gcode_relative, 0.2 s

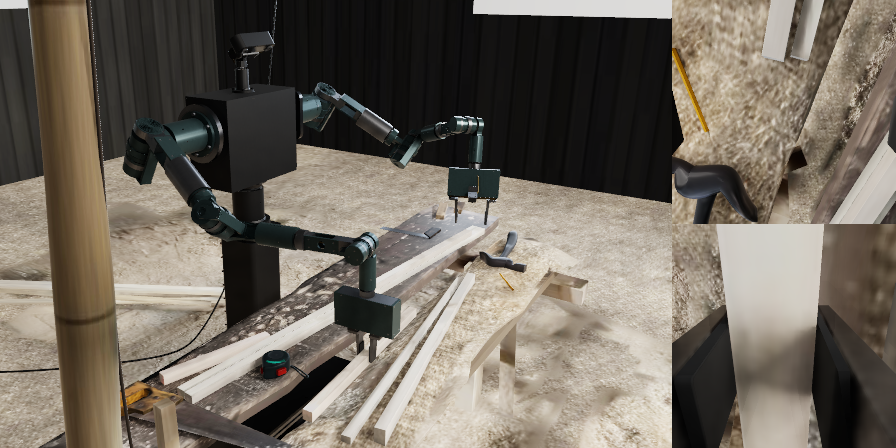R 643 -328 53, 1 0 -100, 100 6 1, 23. L 631 298 203, 9 -21 -97, -93 -37 -1, 79. Camera 1331 -1483 870, -52 78 -34, 83 56 0

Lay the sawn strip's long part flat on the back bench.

T1 G91 G1 X4.9 Y-18.0 Z-6.0 A0.3 B0.4 C1.1 S0.2
T2 G91 G1 X0.0 Y0.0 Z0.0 A0.0 B0.0 C0.0 S79.6
